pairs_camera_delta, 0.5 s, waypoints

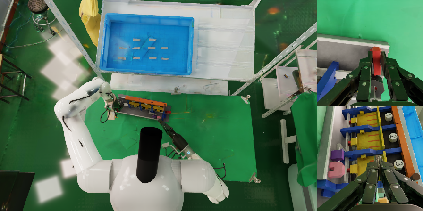R 9 101 1248, -67 -71 23, 10 -39 -91, 0. L -288 28 1336, 0 30 95, -100 -4 1, 15. Camera 1347, 1 -30 -95

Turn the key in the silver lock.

R: position x=+0 y=+0 z=+0 rotation rx=+0.1 ry=-0.1 rz=+0.0 | L: position x=+0 y=-1 z=+0 rotation rx=+0.0 ry=-0.1 rz=-0.2 grip=+12
